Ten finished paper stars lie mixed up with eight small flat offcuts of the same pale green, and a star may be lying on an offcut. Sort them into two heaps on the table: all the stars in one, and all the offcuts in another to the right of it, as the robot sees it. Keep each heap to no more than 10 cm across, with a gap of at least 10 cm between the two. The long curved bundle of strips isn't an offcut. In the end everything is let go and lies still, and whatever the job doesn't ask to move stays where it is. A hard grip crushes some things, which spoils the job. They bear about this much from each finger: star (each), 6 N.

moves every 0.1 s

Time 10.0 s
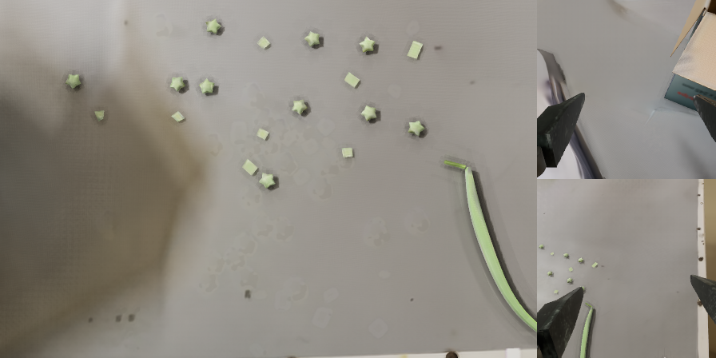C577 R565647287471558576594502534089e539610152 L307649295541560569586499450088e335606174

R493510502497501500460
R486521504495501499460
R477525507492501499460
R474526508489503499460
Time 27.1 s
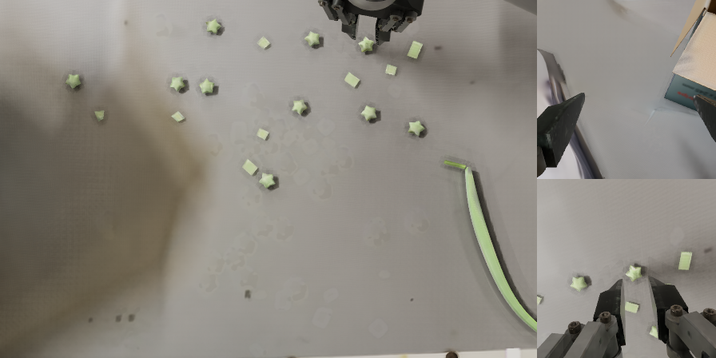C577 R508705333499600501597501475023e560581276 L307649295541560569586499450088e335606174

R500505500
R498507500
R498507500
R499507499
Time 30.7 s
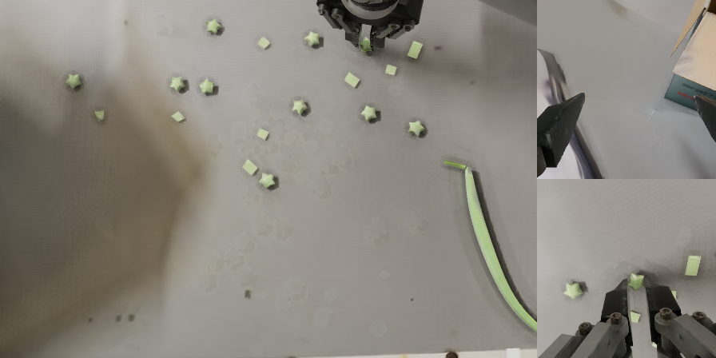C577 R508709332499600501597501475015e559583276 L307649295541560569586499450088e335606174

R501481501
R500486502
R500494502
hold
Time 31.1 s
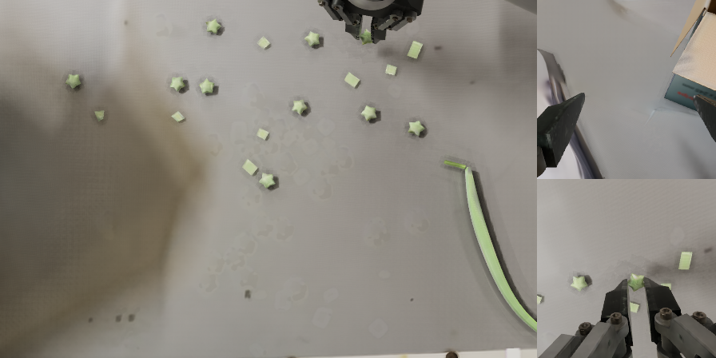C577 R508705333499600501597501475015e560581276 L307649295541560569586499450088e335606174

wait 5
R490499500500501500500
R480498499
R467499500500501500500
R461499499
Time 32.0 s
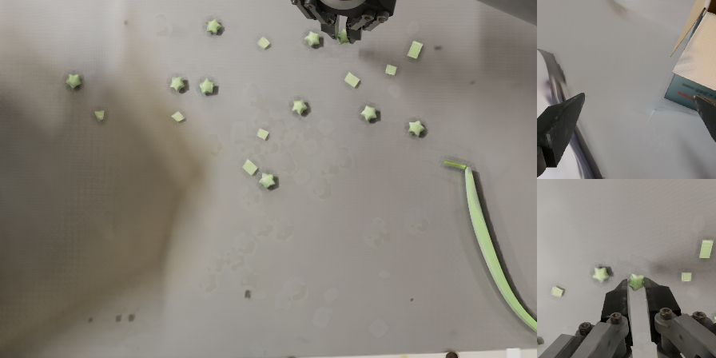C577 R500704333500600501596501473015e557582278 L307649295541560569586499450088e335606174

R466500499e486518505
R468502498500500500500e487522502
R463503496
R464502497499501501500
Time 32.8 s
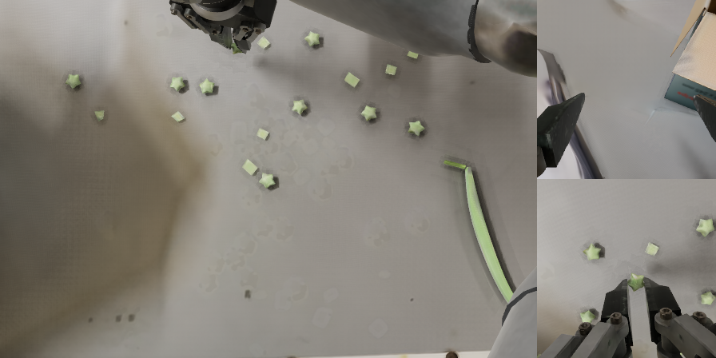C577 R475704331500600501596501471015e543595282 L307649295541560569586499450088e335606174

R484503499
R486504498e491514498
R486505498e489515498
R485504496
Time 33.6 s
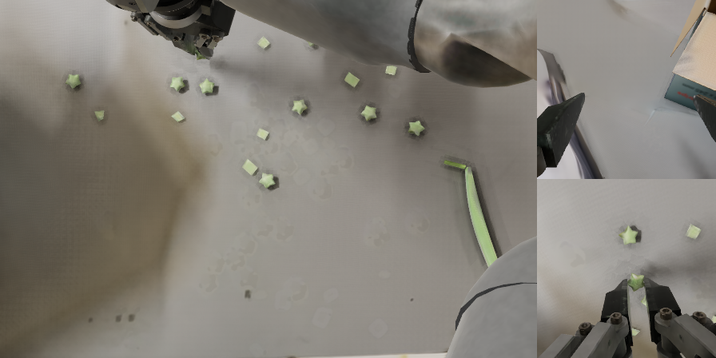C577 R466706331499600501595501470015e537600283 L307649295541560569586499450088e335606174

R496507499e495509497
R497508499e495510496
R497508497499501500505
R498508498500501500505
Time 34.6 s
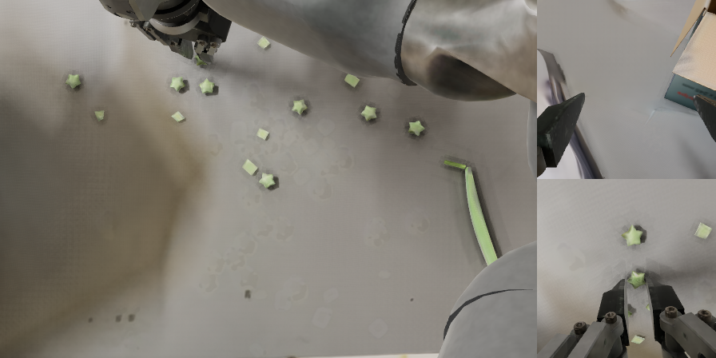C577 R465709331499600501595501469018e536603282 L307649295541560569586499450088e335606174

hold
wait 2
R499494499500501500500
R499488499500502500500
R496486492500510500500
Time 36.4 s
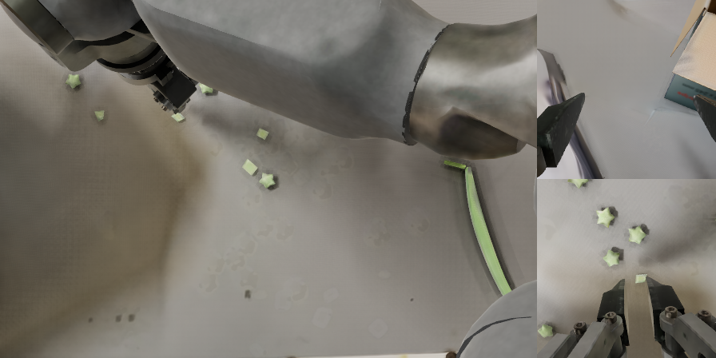C577 R460705318500600502570501429018e538609277 L307649295541560569586499450088e335606174

R499501495500504500500
R499502495500504500500
R498501495
R499501498
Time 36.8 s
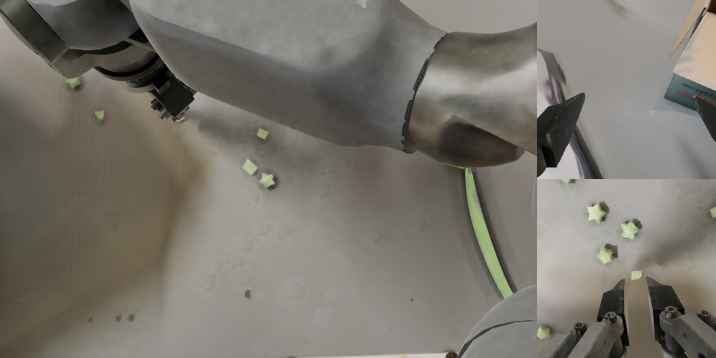C577 R460706316500600501567501426018e538610276 L307649295541560569586499450088e335606174

hold
hold
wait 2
R499502499500503500500
R499504498500506500500
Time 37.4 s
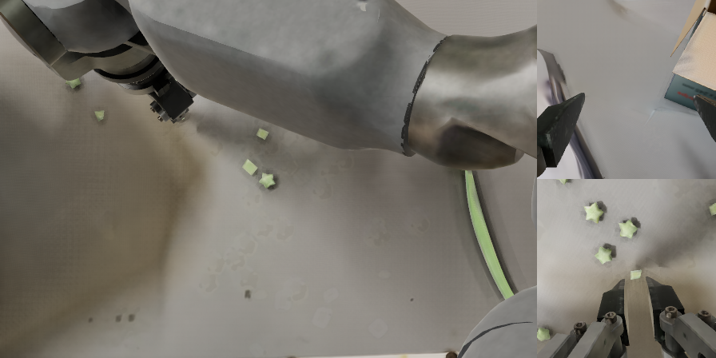C577 R460706316501600501565501424018e538610275 L307649295541560569586499450088e335606174

R498505497500507500500
R498505498500506500500
R499505499500503501500
R500505500
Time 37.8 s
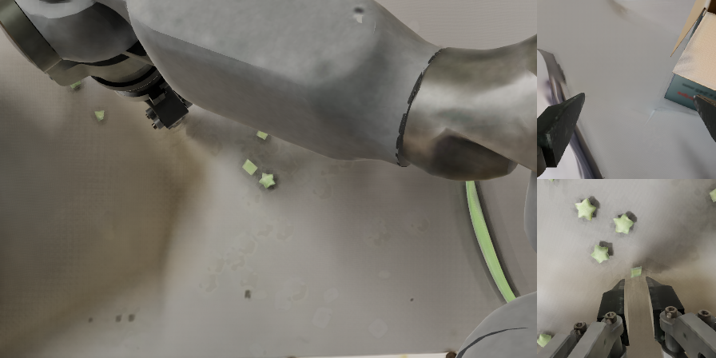C577 R459708315500600502560501420018e537612274 L307649295541560569586499450088e335606174

R501506500
R501505500
R501504499
R500503499
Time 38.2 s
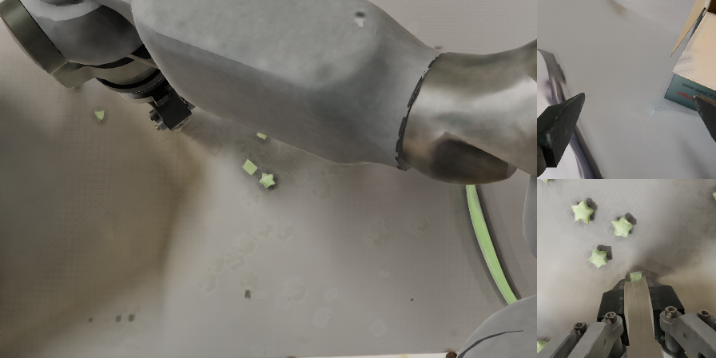C577 R460710315500600502559501419018e537612274 L307649295541560569586499450088e335606174

R500503500
R500503500
R500503500
R500503499
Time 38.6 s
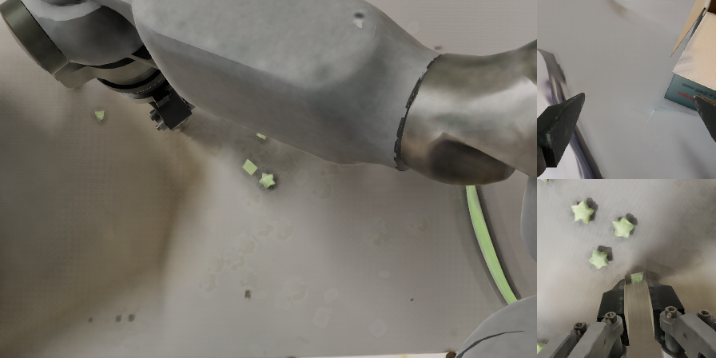C577 R459710316500600502559501419019e537613274 L307649295541560569586499450088e335606174

R500500500
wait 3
R500502500
R500504500
R500503500500500500489
R501503499500500500489
R501503499500500500493
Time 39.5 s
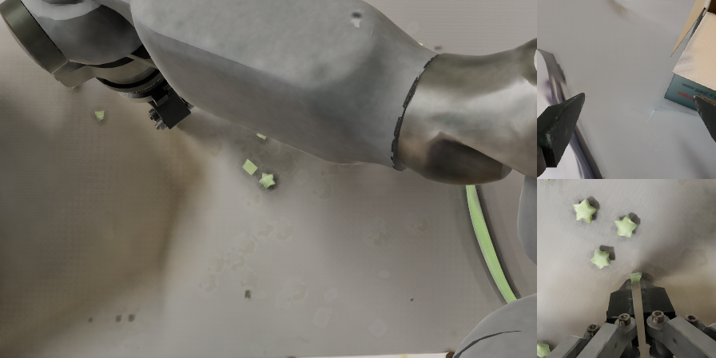C577 R459711316500600502559502420008e536613274 L307649295541560569586499450088e335606174

R501502499
R501502499
R501502499
R501502499
R501497499
R501493499
R501486500
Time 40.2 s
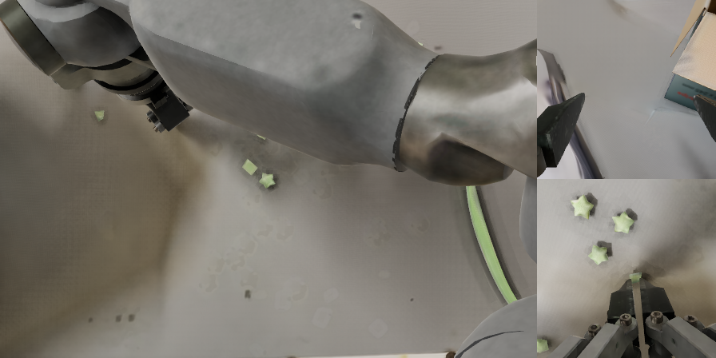C577 R459709315500600501560501420008e537613274 L307649295541560569586499450088e335606174

R502480501
R501485502
R500494502
R501499501
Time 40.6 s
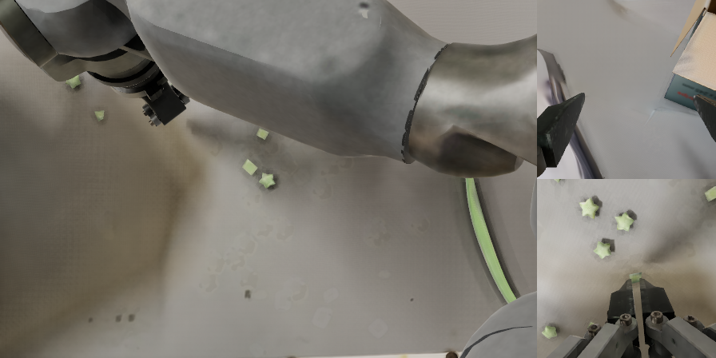C577 R459705315499600502560502420008e538611275 L307649295541560569586499450088e335606174

R502499501
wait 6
R509498502500499500500
R519496504500497500500
R529495508500496499500
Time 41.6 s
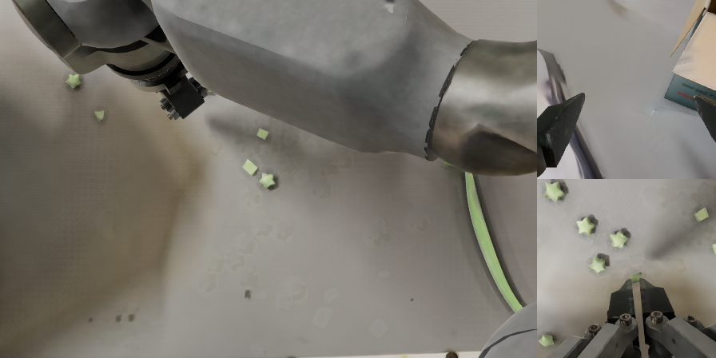C577 R464704316500600501562501421008e542609274 L307649295541560569586499450088e335606174

R534495509500495500500
R529496508500496500500
R530498508500497500500
R531498508500495500500
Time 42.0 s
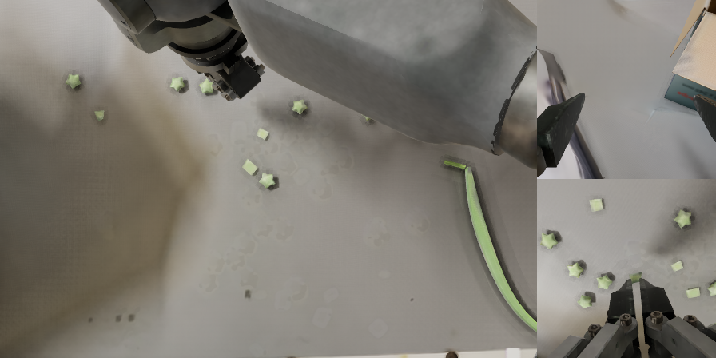C577 R477703320500600500567500426008e549605271 L307649295541560569586499450088e335606174

R537498510501495500500
R524499507e512498490
R525500507500498500500e510500489
R528503505499496500500
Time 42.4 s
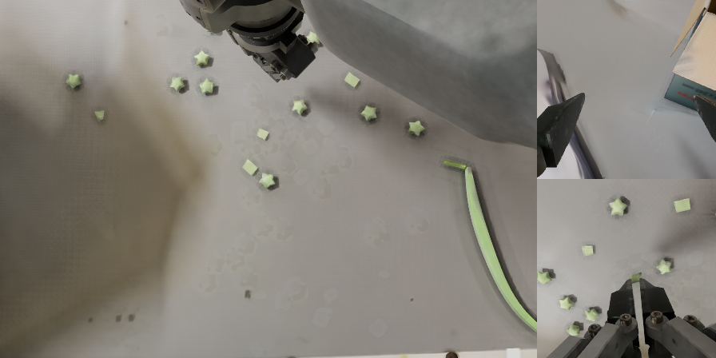C577 R488702323499600501571501430008e555603268 L307649295541560569586499450088e335606174

R532503506500497499500
R531504507500496500500
R532504508500495500500
R532505508500497499500
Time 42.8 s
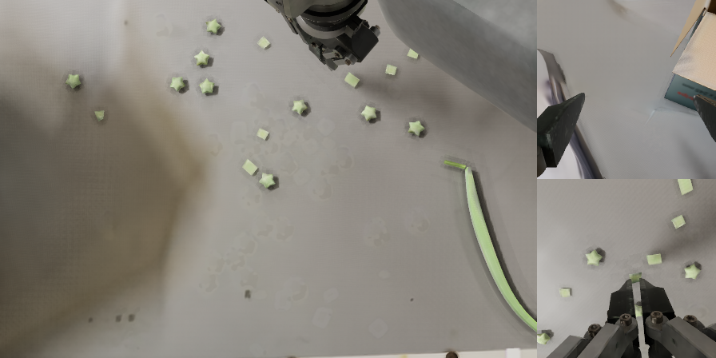C577 R499703326499600501575501434008e560601265 L307649295541560569586499450088e335606174

R526506506501497500500e507501491
R515504503e504503493
R512505501499499500500
R512506502
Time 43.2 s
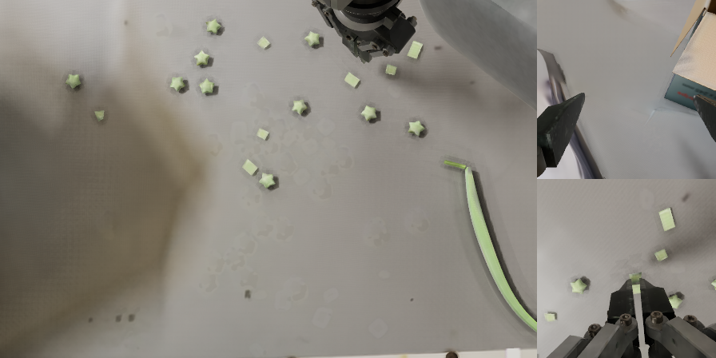C577 R507705328500600501577501437008e562600262 L307649295541560569586499450088e335606174

R509505502500499500500
R508505501
R508506501500498500500
R508506500
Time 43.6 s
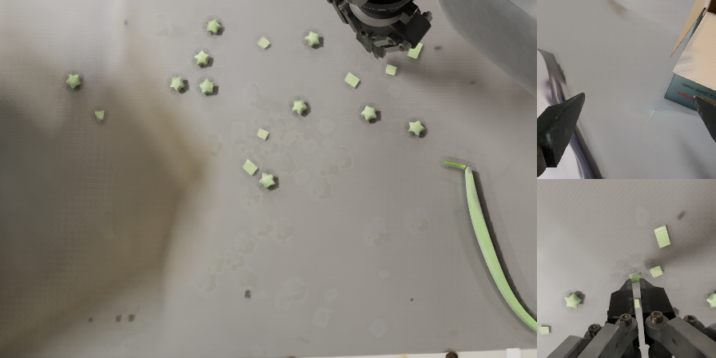C577 R510706329500600501578501438008e563600262 L307649295541560569586499450088e335606174

R506506500
R504506500
R504506499
R502505498
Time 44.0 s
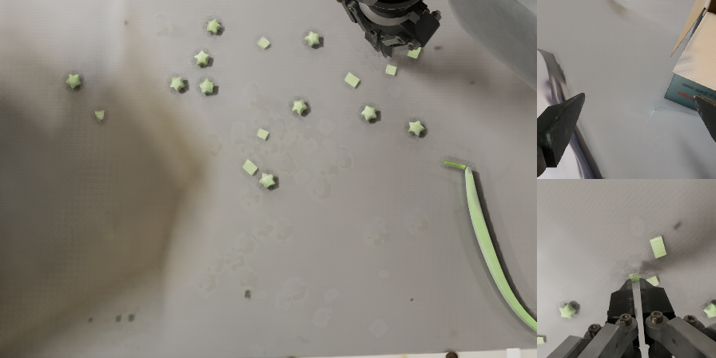C577 R512708330500600501578501438008e563600262 L307649295541560569586499450088e335606174

R502505498500499500508
R503506499500499500508
R503506498500500500506e498506496
R501504498e499506497
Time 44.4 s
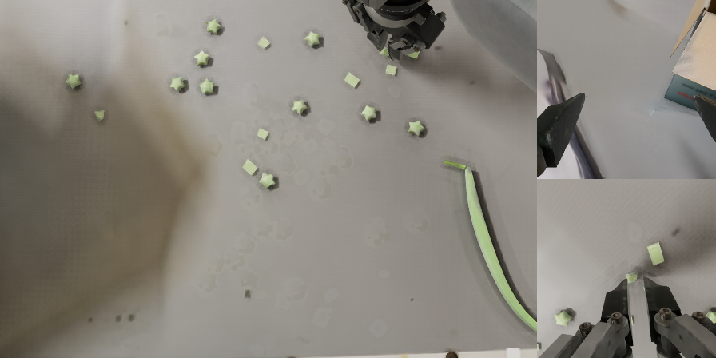C577 R514709330500600502579501438015e563601261 L307649295541560569586499450088e335606174

R498503497
R499502498
R499501498
R499501499
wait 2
R499497499
R499493499
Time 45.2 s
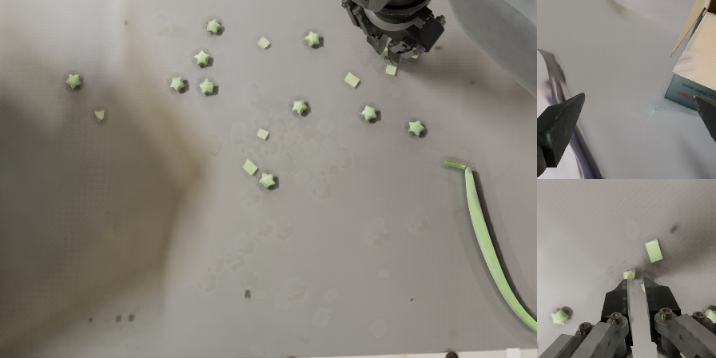C577 R513709329500600501579501438015e563601260 L307649295541560569586499450088e335606174

R497488491500498500510
R496485484500498500510
R494488481500498500507
R494494482
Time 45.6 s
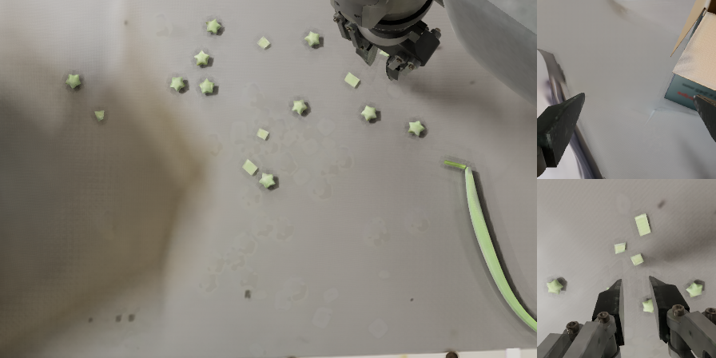C577 R512705324500600501580501440024e566599258 L307649295541560569586499450088e335606174

R496498488
R498500489
R498500489500499500500
R499501490
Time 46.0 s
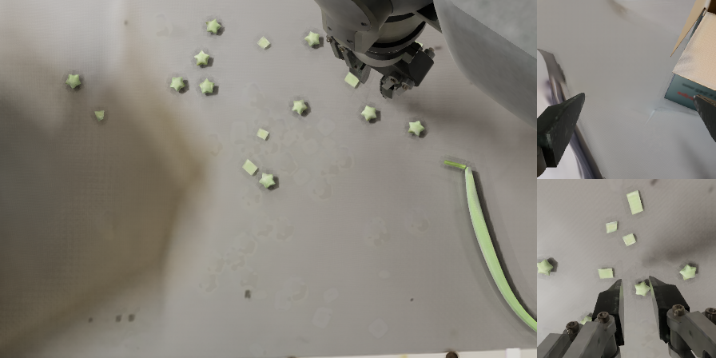C577 R510704319500600501581501441024e568599256 L307649295541560569586499450088e335606174

R499501492
R499501493
R499501493
R500501496
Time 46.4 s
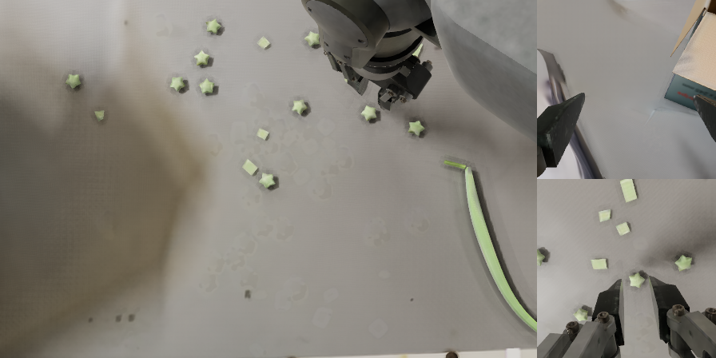C577 R509704317500600501581501441024e568599255 L307649295541560569586499450088e335606174

R500502496
R499502495500499500500
R499502495
R500502497
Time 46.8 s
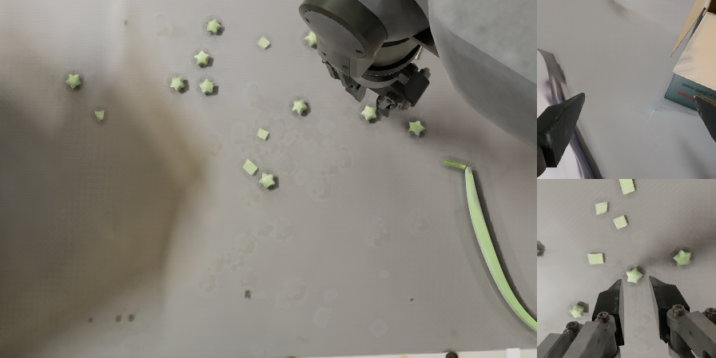C577 R509705315500600501582501442024e569599254 L307649295541560569586499450088e335606174

R500502498
R500501498
hold
hold
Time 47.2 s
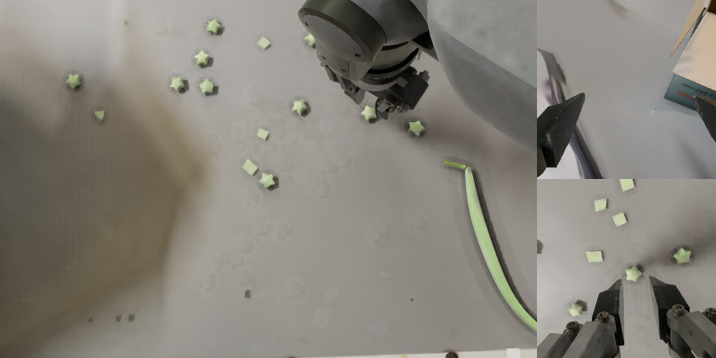C577 R509705315500600501582501442024e569599254 L307649295541560569586499450088e335606174

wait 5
R500504500
R499508500
R499511499
R498511499
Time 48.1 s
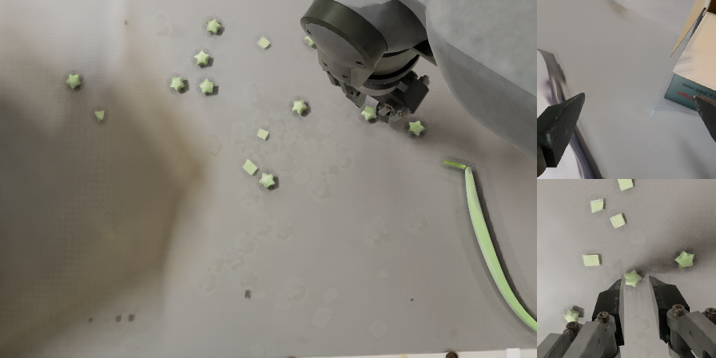C577 R509708315500600501582501442024e568600254 L307649295541560569586499450088e335606174

R499508499
R499505500
R499503500500500500495
R499501500500500500495
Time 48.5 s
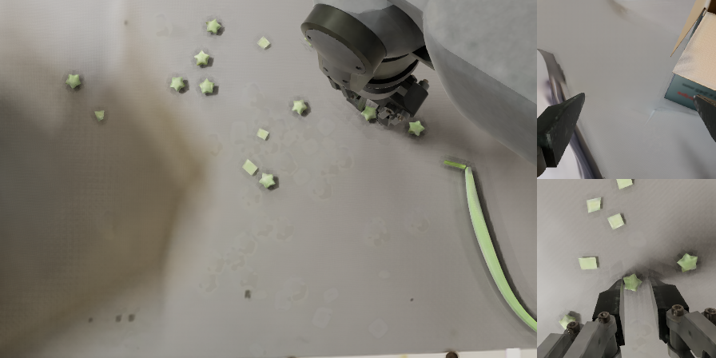C577 R509710315500600501581501442023e568601254 L307649295541560569586499450088e335606174

R499501500500500500495
R499500500500500500495
R498500500500500500495
R499500500500500500495
